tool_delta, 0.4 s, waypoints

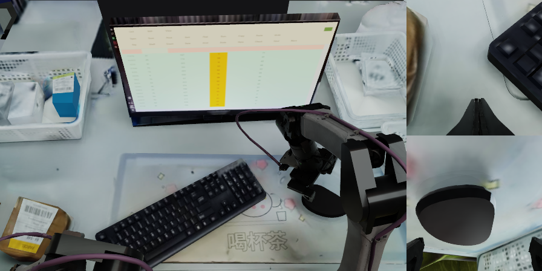R 304 809 432, 43 89 -16, 62 -17 77, 88. L -299 839 249, 11 73 68, 98 2 -18, 0. Camera 883, 0 81 59, 100 0 0

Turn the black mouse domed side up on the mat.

R479484500504489493501 L515507502499508504500
